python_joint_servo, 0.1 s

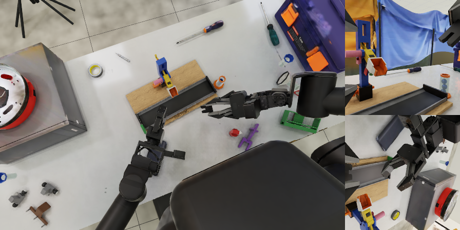R joints 27 -82 19 -131 -15 -6 15, 250 -134 219, 26 81 -53, 94 -9 33, 27. L joints 15 38 -45 -112 -73 13 11, 317 25 153, 78 -61 -13, -13 5 -99, 73. Camera 158 49 893, 18 -7 -98, -36 -93 0
right.servo_j([0.468, -1.439, 0.333, -2.294, -0.269, -0.112, 0.262])
right.gripper.move(0.027)
left.servo_j([0.260, 0.670, -0.777, -1.961, -1.275, 0.223, 0.195])
left.gripper.move(0.073)

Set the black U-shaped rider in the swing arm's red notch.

right.gripper.move(0.000)
left.servo_j([0.187, 0.554, -0.810, -1.680, -1.405, 0.226, 0.499])
